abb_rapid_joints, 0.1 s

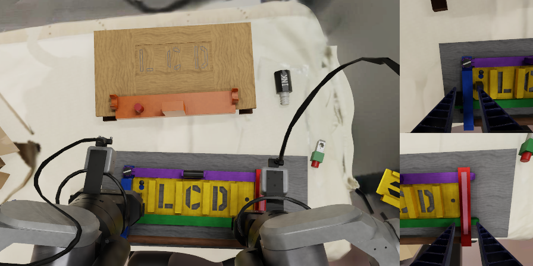R joints -71 -52 91 -134 -52 80 18, 207 -138 60, 13 -5 -99, -5 -100 4, 38. L joints -69 58 -95 -132 39 70 -13, 255 136 47, 26 -6 -96, -5 -100 4, 38. Camera 304 1 749, 10 -3 -100, 0 -100 3
T_ROB_R: MoveAbsJ [-71.0,-51.6,90.9,-133.5,-52.3,79.6,17.5], vmax, fine, tool0;
T_ROB_R: g_MoveTo 37.7;
T_ROB_L: MoveAbsJ [-68.8,57.5,-95.1,-132.1,38.9,69.9,-12.6], vmax, fine, tool0;
T_ROB_L: g_MoveTo 37.8;

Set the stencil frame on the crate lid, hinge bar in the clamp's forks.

T_ROB_R: MoveAbsJ [-69.7,-51.3,92.5,-131.8,-50.4,78.2,16.3], vmax, fine, tool0;
T_ROB_R: g_MoveTo 38.3;
T_ROB_L: MoveAbsJ [-67.6,55.9,-95.8,-129.4,37.7,68.8,-12.2], vmax, fine, tool0;
T_ROB_L: g_MoveTo 38.0;
